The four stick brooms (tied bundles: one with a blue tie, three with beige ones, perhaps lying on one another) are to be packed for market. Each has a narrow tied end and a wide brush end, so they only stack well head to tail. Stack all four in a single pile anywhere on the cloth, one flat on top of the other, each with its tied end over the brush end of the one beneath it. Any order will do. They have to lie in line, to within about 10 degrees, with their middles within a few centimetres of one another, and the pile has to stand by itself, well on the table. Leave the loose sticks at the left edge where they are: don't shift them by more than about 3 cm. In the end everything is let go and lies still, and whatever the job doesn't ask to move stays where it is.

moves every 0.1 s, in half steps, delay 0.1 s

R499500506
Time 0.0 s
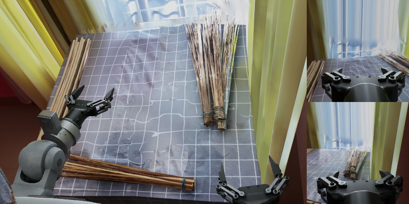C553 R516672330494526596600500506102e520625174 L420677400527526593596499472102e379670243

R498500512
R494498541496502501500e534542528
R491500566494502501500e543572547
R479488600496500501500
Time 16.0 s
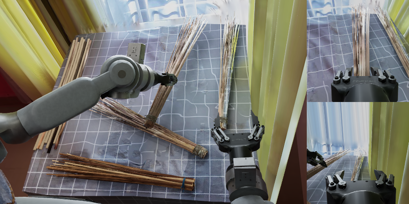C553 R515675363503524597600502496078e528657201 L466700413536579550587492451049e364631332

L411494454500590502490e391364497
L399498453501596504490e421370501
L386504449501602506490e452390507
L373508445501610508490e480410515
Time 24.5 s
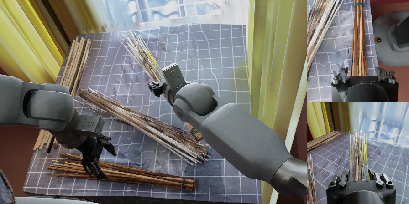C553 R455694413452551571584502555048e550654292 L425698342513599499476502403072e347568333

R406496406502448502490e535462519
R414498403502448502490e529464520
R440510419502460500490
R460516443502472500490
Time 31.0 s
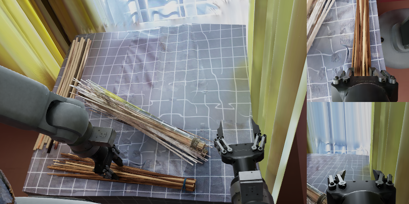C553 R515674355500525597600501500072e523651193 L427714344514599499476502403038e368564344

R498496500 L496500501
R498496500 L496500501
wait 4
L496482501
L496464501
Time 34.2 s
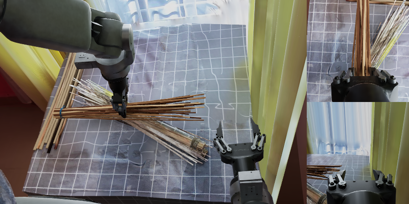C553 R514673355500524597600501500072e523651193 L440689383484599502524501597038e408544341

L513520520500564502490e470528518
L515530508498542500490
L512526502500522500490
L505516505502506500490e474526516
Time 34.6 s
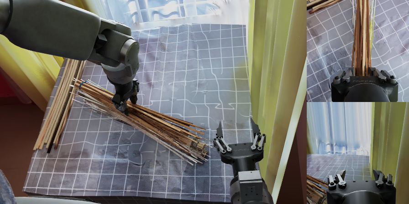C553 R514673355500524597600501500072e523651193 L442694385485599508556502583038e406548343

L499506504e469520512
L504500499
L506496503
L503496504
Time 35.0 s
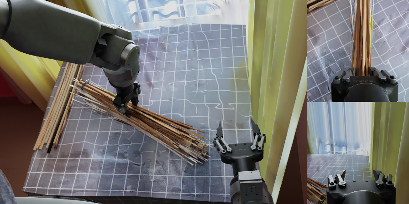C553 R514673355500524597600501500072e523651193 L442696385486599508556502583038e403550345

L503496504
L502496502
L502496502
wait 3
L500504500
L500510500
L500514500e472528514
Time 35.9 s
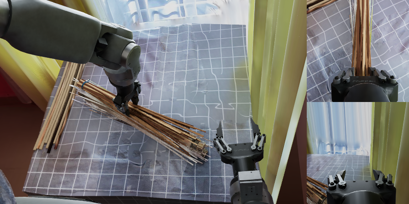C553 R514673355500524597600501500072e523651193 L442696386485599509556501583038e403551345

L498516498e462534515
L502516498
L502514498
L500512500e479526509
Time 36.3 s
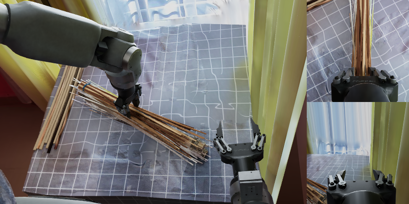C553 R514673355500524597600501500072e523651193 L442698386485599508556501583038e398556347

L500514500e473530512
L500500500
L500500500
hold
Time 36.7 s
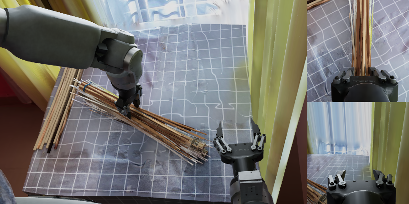C553 R514673355500524597600501500072e523651193 L442699386485599509556501583038e396558348

L500504498
L500504498500500500525
L500502498500500500525
L500502498500500500522
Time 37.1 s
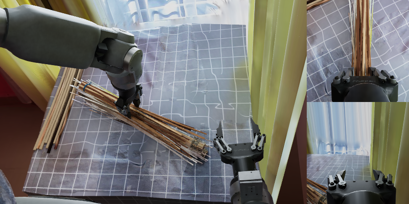C553 R514673355500524597600501500072e523651193 L442699386485599509556501583054e396558348

L498502498500500500508
hold
hold
hold
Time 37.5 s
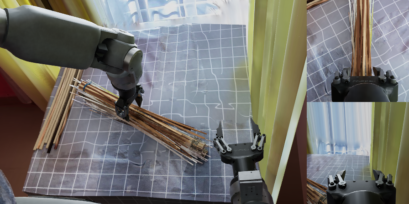C553 R514673355500524597600501500072e523651193 L442699386485599509556501583061e396557348

hold
L498488500
L500476500
L500452502500500500540
L500436500500500500540e472470486
L480422499500500500531e450458477
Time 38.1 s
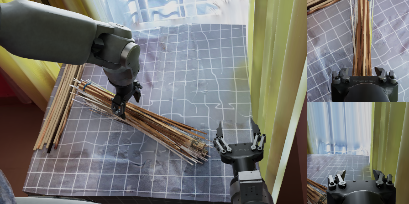C553 R514673355500524597600501500072e523651193 L441690386485598509556501583089e392553345

L458420492500500498512
L440420490
L427428486
L438450486
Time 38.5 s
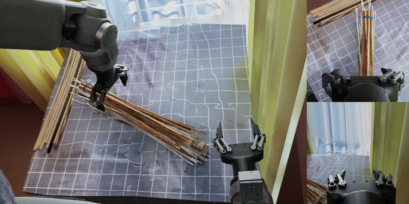C553 R514673355500524597600501500072e523651193 L430675385486599509556501583101e381544339

L454466488
L479484491
L494494497
hold
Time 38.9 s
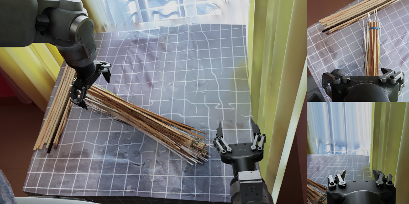C553 R514673355500524597600501500072e523651193 L424670384486599509556501583101e374539334

hold
hold
hold
hold
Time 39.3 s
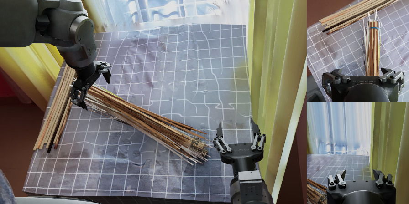C553 R514673355500524597600501500072e523651193 L424670384486599509556501583101e375539334

hold
hold
hold
hold
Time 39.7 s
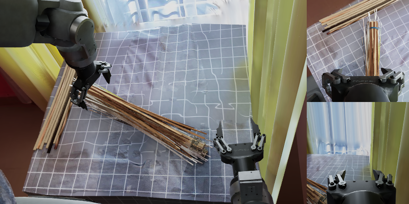C553 R514673355500524597600501500072e523651193 L424670384486599509556501583101e375539334

hold
hold
hold
hold
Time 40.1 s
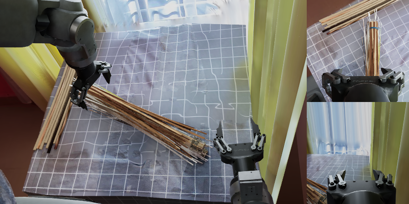C553 R514673355500524597600501500072e523651193 L424670384485599509556501583101e375539334

done
